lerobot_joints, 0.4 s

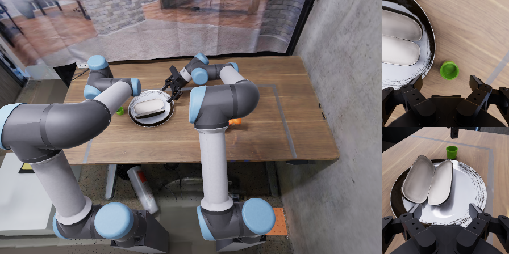R joints -176 -41 72 -102 -42 -115, 674 112 60, -27 73 -63, 94 35 0, 84. L joints -183 -67 101 -126 -89 151, 606 362 98, 4 2 -100, -45 89 0, 85. Camera -134 -32 1042, 52 1 -86, -3 -100 -2
{"right_j1.pos": -176.4, "right_j2.pos": -40.9, "right_j3.pos": 72.1, "right_j4.pos": -101.9, "right_j5.pos": -42.1, "right_j6.pos": -115.0, "right_grip.pos": 99, "left_j1.pos": -182.5, "left_j2.pos": -66.7, "left_j3.pos": 101.0, "left_j4.pos": -126.4, "left_j5.pos": -89.2, "left_j6.pos": 150.7, "left_grip.pos": 100}

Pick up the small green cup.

{"right_j1.pos": -176.4, "right_j2.pos": -40.9, "right_j3.pos": 72.1, "right_j4.pos": -101.9, "right_j5.pos": -42.1, "right_j6.pos": -115.0, "right_grip.pos": 99, "left_j1.pos": -181.2, "left_j2.pos": -64.7, "left_j3.pos": 99.5, "left_j4.pos": -124.9, "left_j5.pos": -90.1, "left_j6.pos": 154.0, "left_grip.pos": 100}
